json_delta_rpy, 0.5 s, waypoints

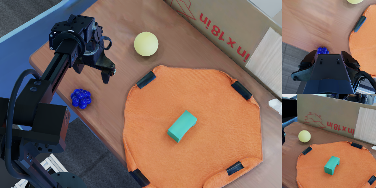R 208 158 91, -2 -2 -100, 43 -90 1, 56. Camera 24 -183 835, 27 29 -92, 73 -68 0

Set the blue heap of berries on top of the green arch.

{"arm": {"position": {"x": -43.9, "y": 5.9, "z": -29.5}, "rotation": {"roll": 0.1, "pitch": -0.3, "yaw": 2.1}}}
